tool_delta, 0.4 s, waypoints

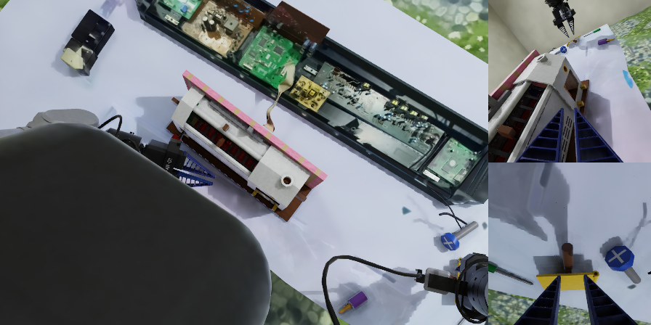R 458 918 -87, 4 100 4, 16 -4 99, 31. L -74 874 121, 94 18 -29, -34 47 -82, 15. Camera 989, 0 98 18, 100 0 0

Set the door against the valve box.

R493490509502498501501 L500500500500500500501
